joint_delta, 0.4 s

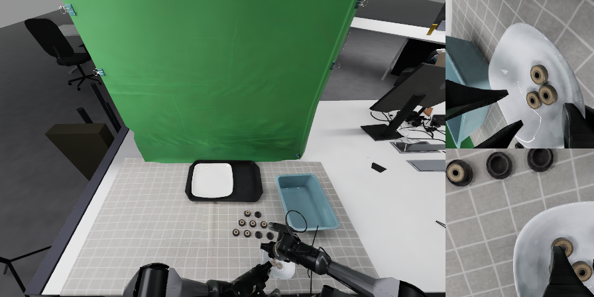R joints 49 72 -41 -12 60 71, 162 -171 105, 18 -6 -98, -26 -96 1, 29. L joints -88 101 -50 95 22 -26, 106 -123 83, 40 -63 -66, -37 55 -75, 3. Camera -48 33 923, 69 1 -72, 0 -100 -2

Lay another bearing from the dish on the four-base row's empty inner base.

R505503507500492504499 L500500500500500500497
